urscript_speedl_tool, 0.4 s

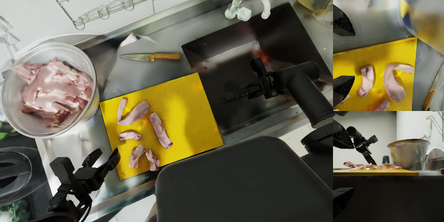R 235 761 170, -96 0 -27, 0 100 0, 70. L -220 738 -39, 24 74 62, 94 -34 4, 72. Camera 780, 0 99 15, 100 0 0

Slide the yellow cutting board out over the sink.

speedl(in_tool([0.002, 0.013, 0.024, 0.01, -0.06, 0.01]), a=5) # right
rq_move(172) # right
speedl(in_tool([-0.013, 0.008, 0.032, 0.00, 0.00, 0.00]), a=5) # left
rq_move(148) # left
